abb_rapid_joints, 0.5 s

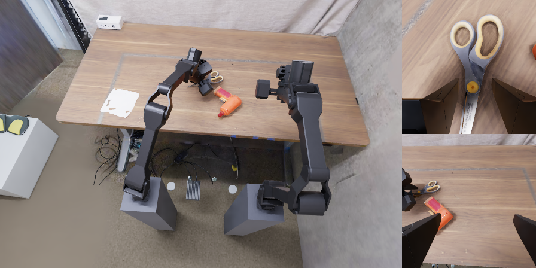R joints 1 70 75 -44 0 1, 353 -246 280, 77 1 -64, 0 -100 -1, 86. L joints -17 145 123 -33 13 37, 583 32 26, 47 -38 -80, -80 -57 -20, 38. Camera -194 10 908, 47 2 -88, 7 -100 2
T_ROB_R: MoveAbsJ [0.9,69.8,74.5,-44.3,0.3,0.9], vmax, fine, tool0;
T_ROB_R: g_MoveTo 86.0;
T_ROB_L: MoveAbsJ [-17.3,145.0,123.3,-33.2,12.9,37.0], vmax, fine, tool0;
T_ROB_L: g_MoveTo 38.4;

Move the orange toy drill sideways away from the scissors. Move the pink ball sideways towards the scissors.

T_ROB_L: MoveAbsJ [-16.5,139.5,118.3,-33.5,13.3,37.5], vmax, fine, tool0;
T_ROB_L: g_MoveTo 40.1;
